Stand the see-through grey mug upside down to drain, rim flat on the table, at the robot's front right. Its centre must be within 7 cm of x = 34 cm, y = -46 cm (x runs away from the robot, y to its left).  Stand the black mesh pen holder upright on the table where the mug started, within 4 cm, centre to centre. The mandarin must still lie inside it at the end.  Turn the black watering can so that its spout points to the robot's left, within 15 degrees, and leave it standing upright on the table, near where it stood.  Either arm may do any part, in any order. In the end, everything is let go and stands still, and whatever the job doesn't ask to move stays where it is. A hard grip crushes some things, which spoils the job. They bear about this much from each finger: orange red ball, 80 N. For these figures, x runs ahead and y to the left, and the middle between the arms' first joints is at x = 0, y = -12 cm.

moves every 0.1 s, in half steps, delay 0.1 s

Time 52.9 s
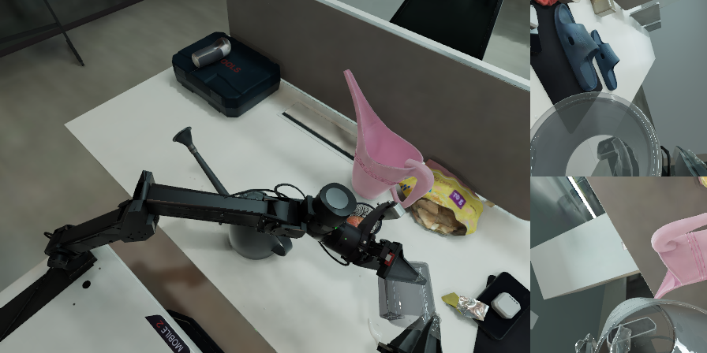C556 R570629271548481586470589536011 L565630284587519455498409458081

L502510496500500500481
L501508494500502500484
L501506494501502502484
L501506494501502502484
L501506494
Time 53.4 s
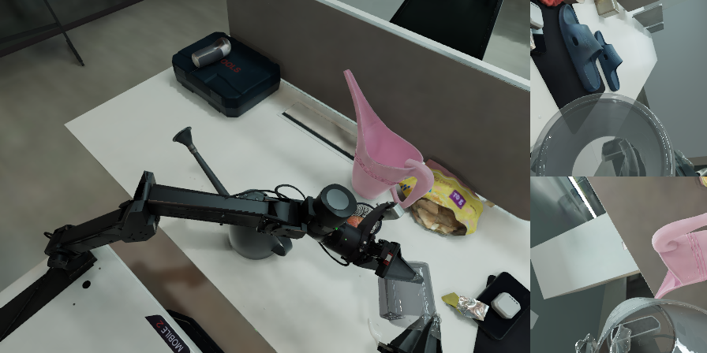C556 R570629271548481586471589536010 L565631284587520455499409458073

L501506494
L499506496
L499504496
L499504496
L499504496
L499504496
L499504496
L500504497
L500504497
L499502496
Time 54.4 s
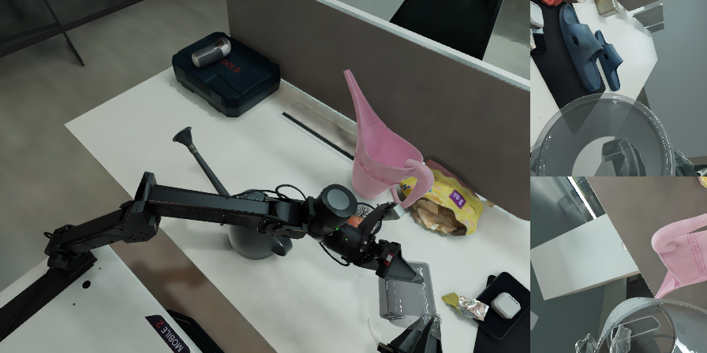C556 R570629271548482586470589536010 L565631284587520455499409458073

L499502496
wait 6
R500500500500498500518
R500500500500500500518
R500498500500500500514
R500496500 L501494507
R500496500 L502494512
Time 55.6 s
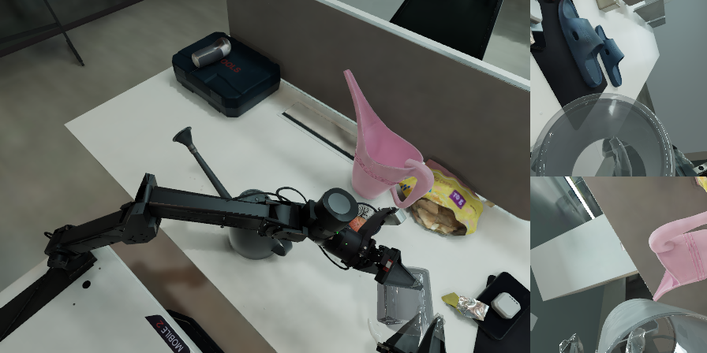C556 R570630271548482586469588535027 L565632282586521454498410456073

L502494512
L502494512
R506506479500504497500 L494510508504498499490
R509516458500506497500 L484524503510498497490
R517518442502512499500 L484532490527502495490
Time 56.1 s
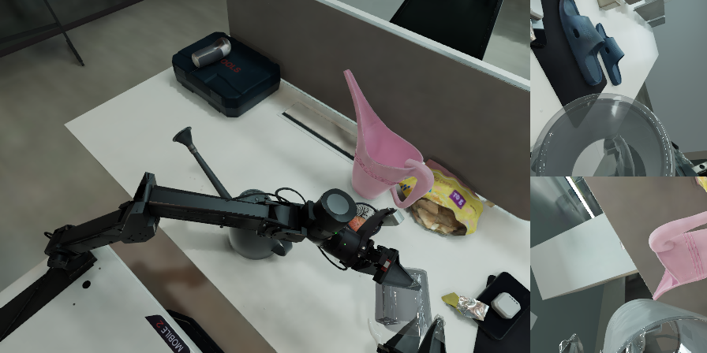C556 R569631270546483587469589534027 L564634282586521453499410457073

R530510430503522497500 L487532485540502495490
R545500423506532498507 L488540486547504497490
R557496419506536498506 L485556489551504502490
R573482419507540496508 L486568493552504506490
R589470416509548498505 L485582494557502509490
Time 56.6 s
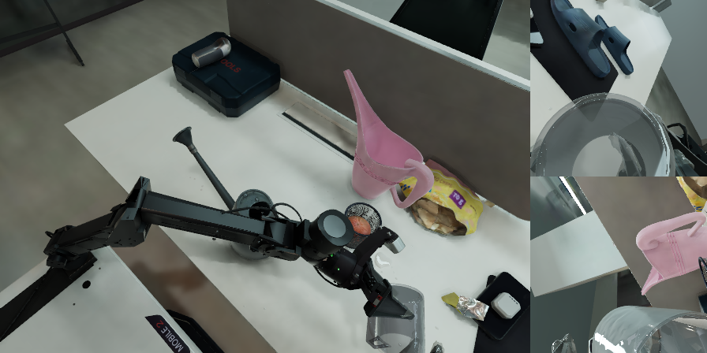C556 R568636261544486589469590530037 L561635273585524454487424437073

R583466428512548498500 L485596497560502513490
R571470441513546500500 L482614497562502518490
R536472468509526492500 L486624502560500523490
R506484492503506495500 L489604496556500514490
R505502496 L496546485550506497490
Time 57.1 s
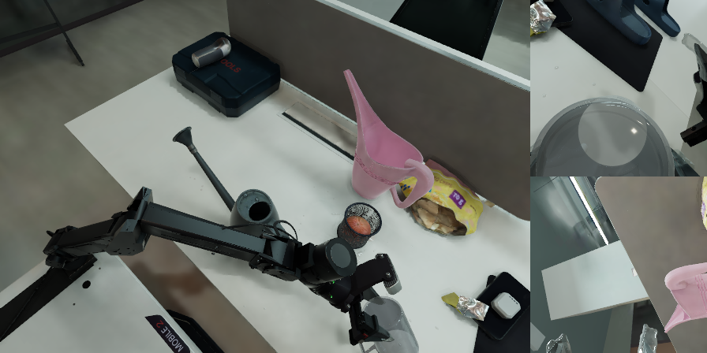C556 R579631251561481577477589540041 L558653269581546463486454412074

R505506496 L506514485548508489490
R505506496 L506522492546506493490
R503504497 L506532501543504495490
R502504499 L505522506531502497490
L508512506525500495490
